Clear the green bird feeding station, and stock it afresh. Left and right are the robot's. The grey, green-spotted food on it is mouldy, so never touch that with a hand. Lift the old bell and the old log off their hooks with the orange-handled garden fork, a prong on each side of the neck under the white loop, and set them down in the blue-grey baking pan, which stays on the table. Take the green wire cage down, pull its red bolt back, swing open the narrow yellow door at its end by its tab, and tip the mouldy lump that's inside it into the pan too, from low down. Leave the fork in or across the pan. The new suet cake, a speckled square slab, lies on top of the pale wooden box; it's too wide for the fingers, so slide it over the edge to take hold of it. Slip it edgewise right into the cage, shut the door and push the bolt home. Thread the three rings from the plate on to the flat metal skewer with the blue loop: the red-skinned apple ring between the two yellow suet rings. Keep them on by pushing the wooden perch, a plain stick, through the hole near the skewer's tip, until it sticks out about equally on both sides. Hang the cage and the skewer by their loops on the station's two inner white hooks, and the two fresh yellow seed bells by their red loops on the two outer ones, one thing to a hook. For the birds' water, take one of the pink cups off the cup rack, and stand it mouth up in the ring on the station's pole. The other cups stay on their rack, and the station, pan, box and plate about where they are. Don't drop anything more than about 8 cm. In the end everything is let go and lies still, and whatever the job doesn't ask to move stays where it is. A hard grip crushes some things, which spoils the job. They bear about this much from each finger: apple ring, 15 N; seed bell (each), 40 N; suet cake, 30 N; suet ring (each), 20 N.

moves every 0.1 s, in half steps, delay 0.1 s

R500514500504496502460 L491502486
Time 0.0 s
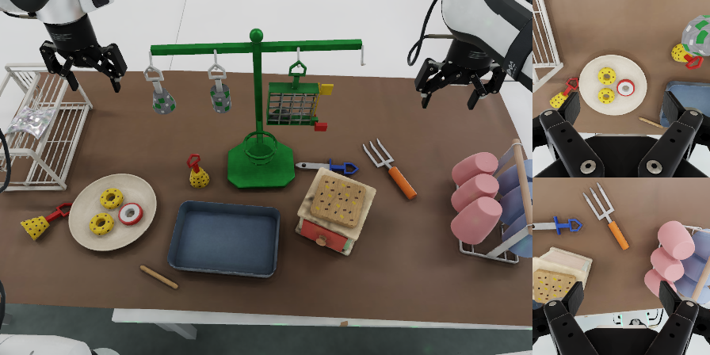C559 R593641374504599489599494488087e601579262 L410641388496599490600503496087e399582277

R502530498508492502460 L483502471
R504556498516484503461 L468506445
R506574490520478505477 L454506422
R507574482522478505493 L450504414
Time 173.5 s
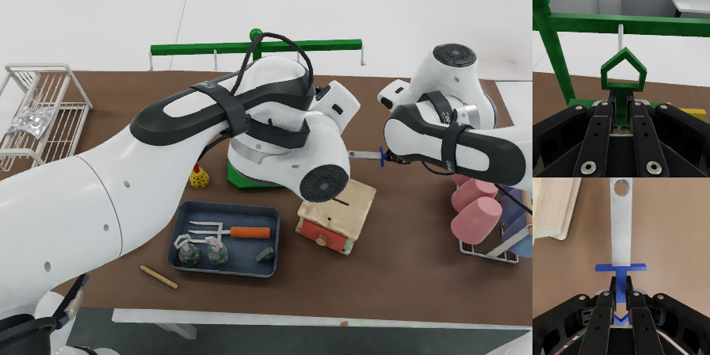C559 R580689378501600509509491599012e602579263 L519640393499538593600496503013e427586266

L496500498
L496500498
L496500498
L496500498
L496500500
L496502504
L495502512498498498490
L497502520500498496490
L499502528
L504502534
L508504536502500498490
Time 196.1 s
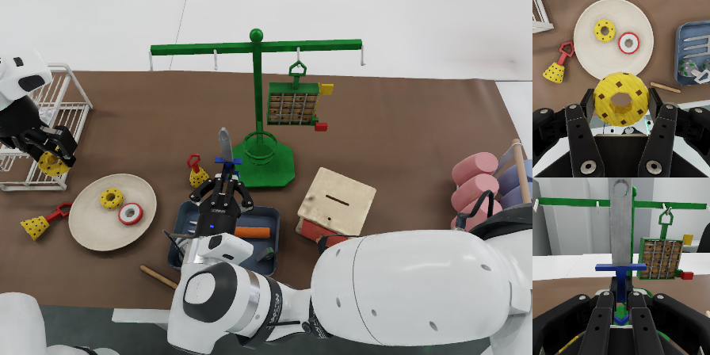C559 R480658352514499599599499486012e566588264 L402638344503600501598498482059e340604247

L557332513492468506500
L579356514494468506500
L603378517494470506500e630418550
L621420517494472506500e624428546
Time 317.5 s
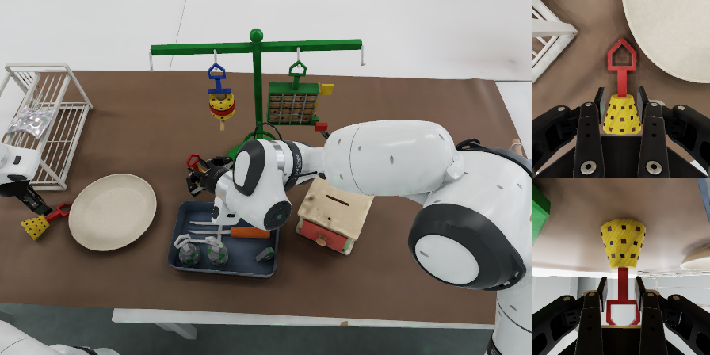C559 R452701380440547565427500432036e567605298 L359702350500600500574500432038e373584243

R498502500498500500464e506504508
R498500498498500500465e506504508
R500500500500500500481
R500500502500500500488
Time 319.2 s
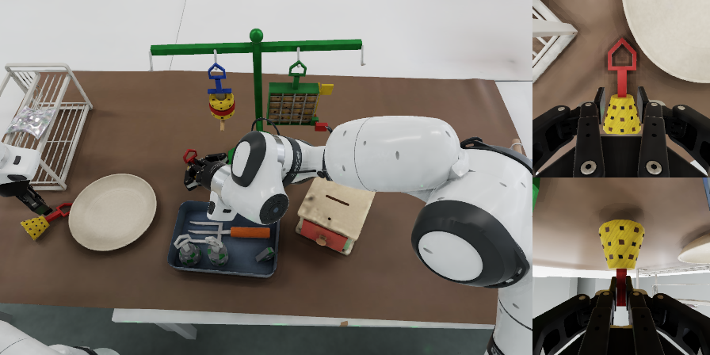C559 R450695381439548564427499432013e569605299 L359702350500600500574500432038e373584243

R514422497
R514450497
R512472495
R510488496
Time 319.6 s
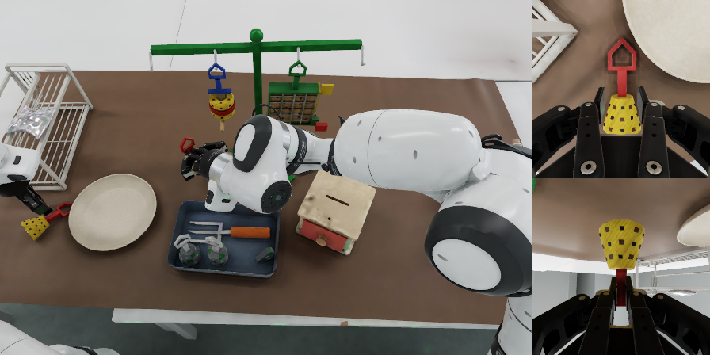C559 R450685381439547563427499431013e570601296 L359702350500600500573500432038e373584243

R510492494
R510492494
R510492494
R508492494
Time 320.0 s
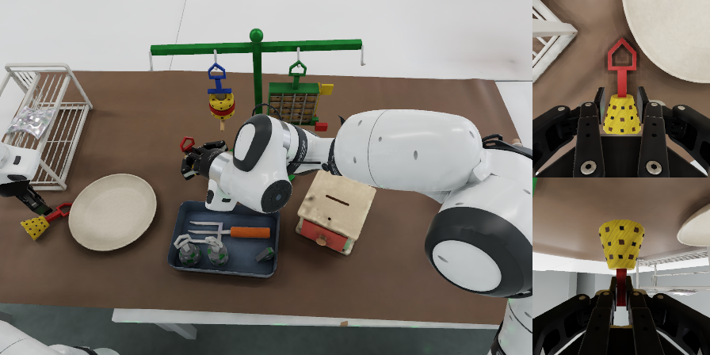C559 R451685381439547564427499431013e570601295 L359702350500600500573500432038e373584243

R508490494
R508494496
R508498496
R508502498
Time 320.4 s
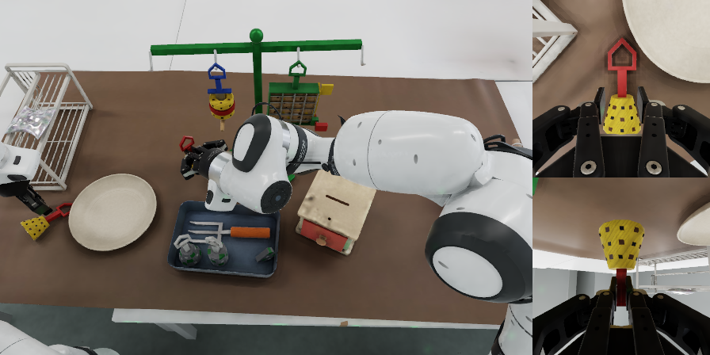C559 R451683381439547564428500431013e570600294 L359702350500600500573500432038e373584243

R504504498
hold
hold
hold
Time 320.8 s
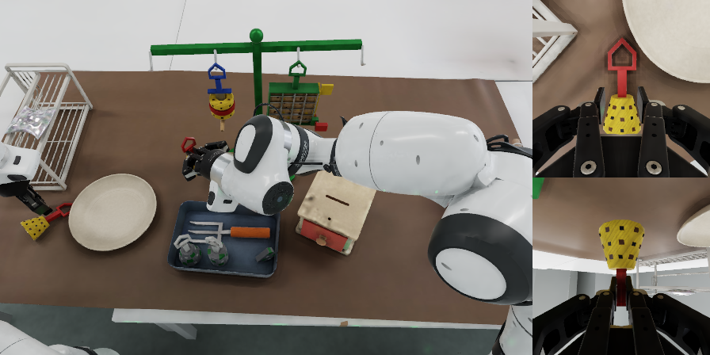C559 R452683380440548564427500431013e570599293 L359702350500600500573500432038e373584243

hold
hold
hold
hold
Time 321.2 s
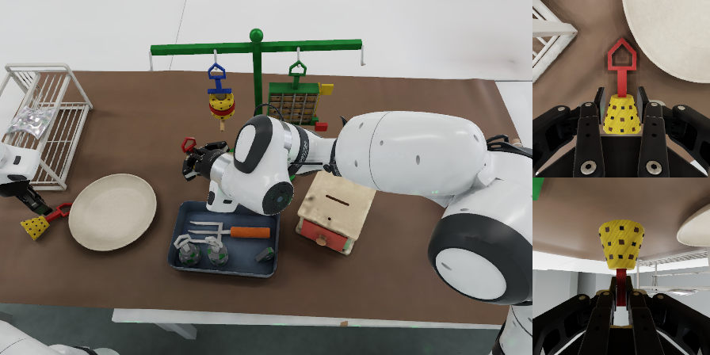C559 R452683380440547564427500432013e570599293 L359702350500600500573500432038e373584243

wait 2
R514490499502502500490
R528482495502506500490
R553468486500510500490
R577458477500516500490
R587454474500516498490
R597450472502518498490
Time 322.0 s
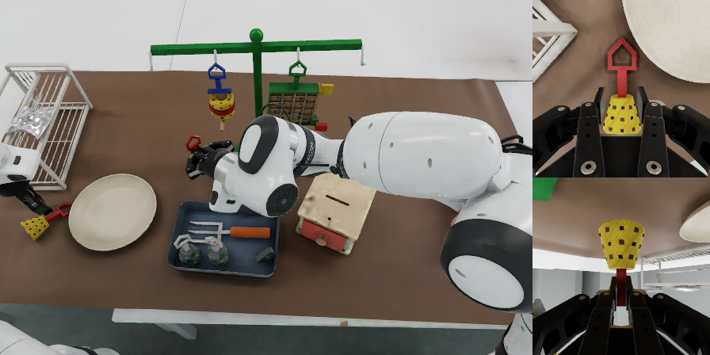C559 R456680379442547566424499435013e573595289 L359702350500600500573500432038e373584243

R601450469502520498490
R603450469502520498490
R583464474502516498490
R583464474502514496490
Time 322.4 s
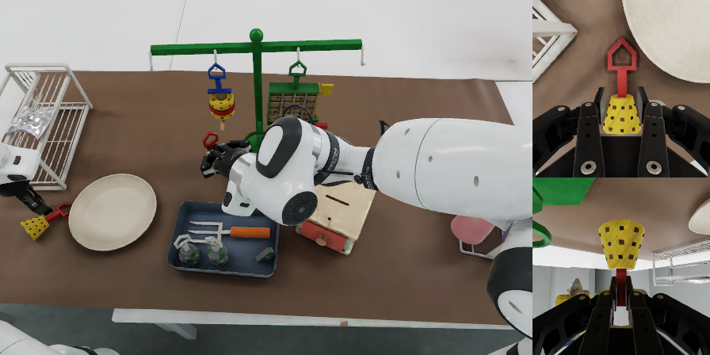C559 R468673375448547571419498442013e579588279 L359702350500600500573500432038e373584243

R585462474502516496490
R591458474502518496490
R575464479504514494490
R579460476504512494490
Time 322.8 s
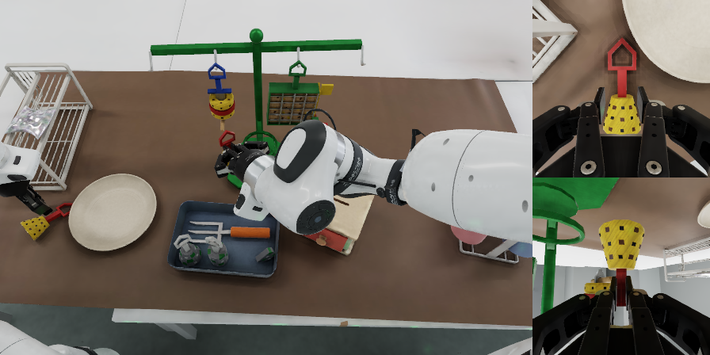C559 R479668372454547575414497449013e585583270 L359702350500600500573500432038e373584243

R583458476504514494490
R593454476504516494490
R577462479504512494490
R581460480504512494490
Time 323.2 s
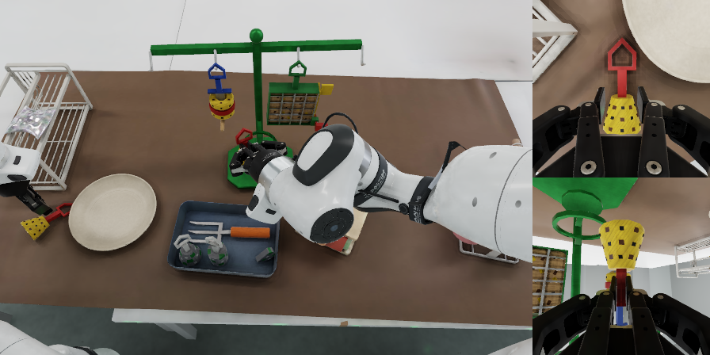C559 R489662369460547578411498455013e590580260 L359702350500600500573500432038e373584243

R585458484504514496490
R594456488502516496490
R574464491502512496490
R578466496502510494490
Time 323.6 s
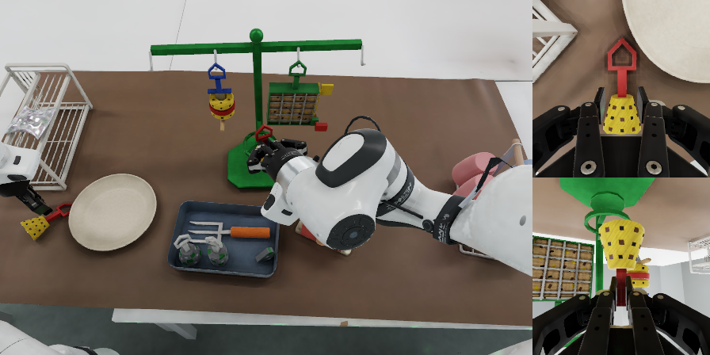C559 R500657367466547581407498463013e595578251 L359702350500600500573500432038e373584243

R580468504502512494490
R591466514502514494490
R571472511502510496490
R573472513502508496490
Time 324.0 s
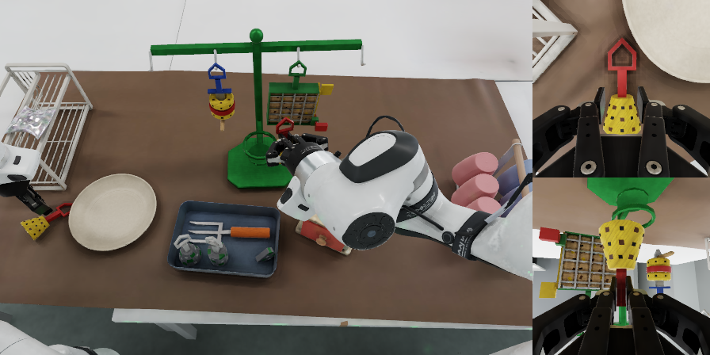C559 R511653369473547584405499470013e599578244 L359702350500600500573500432038e373584243

R575472517502510496490
R585470522500512496490
R569474517500508496490
R569472519500508496490
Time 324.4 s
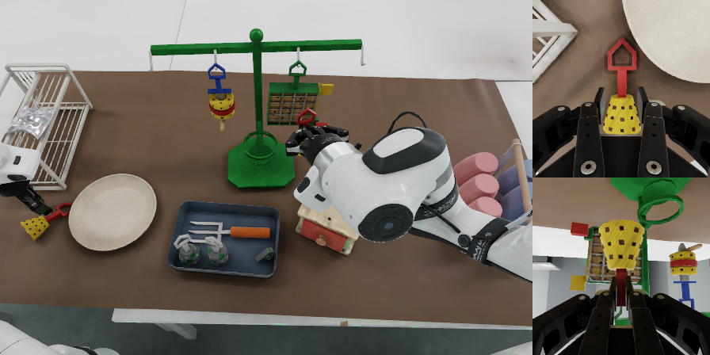C559 R522650373480547586403499478013e601578240 L359702350500600500573500432038e373584243

R571470519500508498490
R581468522500510498490
R565472517502506498490
R567472517502508498490
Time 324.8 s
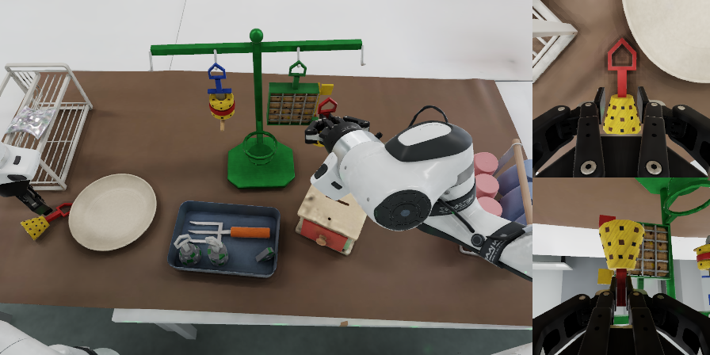C559 R533647377487547587401499485013e603579237 L359702350500600500573500432038e373584243

R569472519500508498490
R579468524500510496490
R563472517500506496490
R555474522500506496490
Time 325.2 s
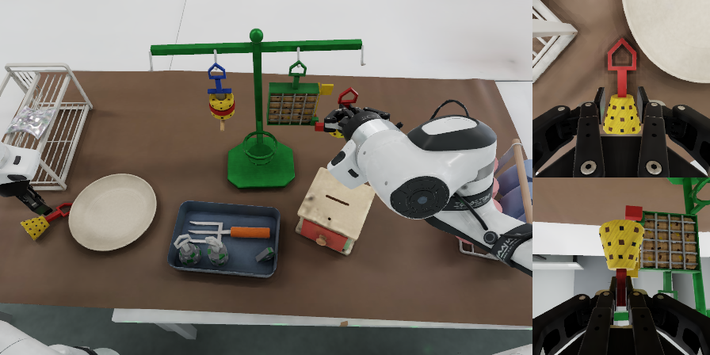C559 R544644381493547588400499492013e604579235 L359702350500600500573500432038e373584243

R545478524500504496490
R541480526500504496490
R533480525
R519480529
